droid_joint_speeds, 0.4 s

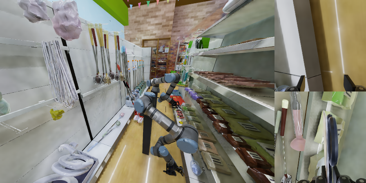R joints 51 -158 -132 74 115 -125, -388 -21 446, -84 13 -53, -55 -22 81, 15. L joints -290 -201 -102 66 100 82, -362 584 69, -57 2 -82, 81 -14 -57, 66. Camera -112 1117 1093, 29 -89 -37, -95 -31 0

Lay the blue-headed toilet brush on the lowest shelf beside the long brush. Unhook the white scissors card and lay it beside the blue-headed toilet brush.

[0.11, -0.63, 0.50, 0.01, 0.04, 0.19, 1.00, -0.03, 0.03, -0.02, -0.04, 0.00, -0.03, 0.25]
